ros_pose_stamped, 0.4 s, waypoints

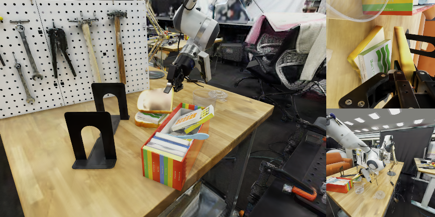R 604 74 102, -22 84 -50, -13 48 87, 15. Camera 132 528 392, 65 -59 -48, -68 -74 -1
pose: {position: {x: 0.6042, y: 0.0736, z: 0.1022}, orientation: {x: 0.112, y: -0.858, z: -0.497, w: 0.064}}
gripper: {position: 0.0148}

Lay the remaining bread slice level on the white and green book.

pose: {position: {x: 0.6045, y: 0.0768, z: 0.1037}, orientation: {x: 0.110, y: -0.856, z: -0.502, w: 0.062}}
gripper: {position: 0.0005}
